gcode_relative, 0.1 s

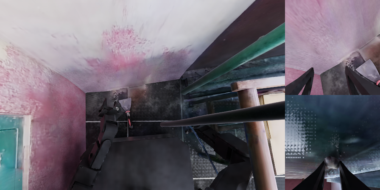R 233 -487 20, 17 -50 -85, 95 31 0, 25. L 415 122 281, 86 1 -51, -28 -83 -49, 55. Camera 306 -11 1138, 15 -6 -99, -8 -100 4

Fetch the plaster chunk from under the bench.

T1 G91 G1 X0.0 Y0.5 Z1.1 A0.0 B0.0 C0.0 S10.2
T2 G91 G1 X-0.6 Y-4.0 Z-0.7 A0.4 B0.3 C-0.4 S56.4
